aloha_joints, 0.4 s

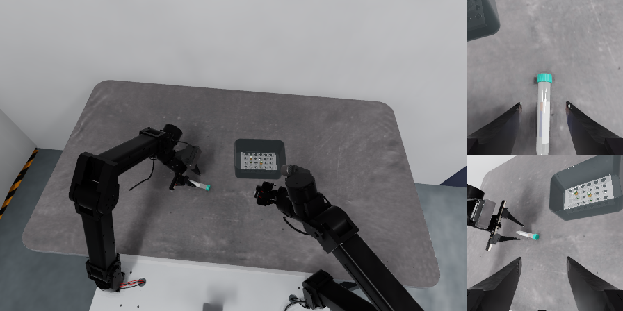R joints 35 52 52 -40 -1 41, 234 -131 226, 60 48 -64, 10 -84 -53, 50. L joints -16 115 81 -51 34 85, 342 98 54, -10 -56 -82, -98 22 -3, 47. Camera -113 -47 942, 54 2 -84, 7 -100 3
[-0.279, 2.000, 1.409, -0.888, 0.591, 1.482, 0.54, 0.616, 0.899, 0.910, -0.689, -0.021, 0.714, 0.57]

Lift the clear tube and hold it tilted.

[-0.277, 2.015, 1.416, -0.904, 0.599, 1.487, 0.52, 0.617, 0.903, 0.914, -0.690, -0.021, 0.718, 0.57]
